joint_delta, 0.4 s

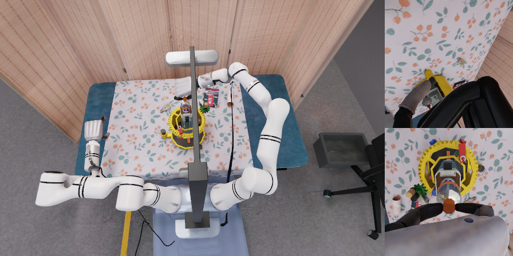R joints 83 -62 53 -51 -25 -59 -83, 447 24 382, 2 0 -100, -5 100 0, 17, tips -7 99 116, -21 114 146, -26 82 95, -39 82 75, -57 86 66. L joints -9 -49 -14 -108 74 76 15, 381 438 260, 50 -44 -74, 85 10 51, 54, tips 19 87 124, 37 138 142, 39 81 90, 54 82 79, 65 87 60. Camera -183 14 1245, 48 -2 -88, -6 -100 -2

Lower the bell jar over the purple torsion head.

R480494495466493533493491t500500500i500500500 L500500500500500500500505i500499500r500500500
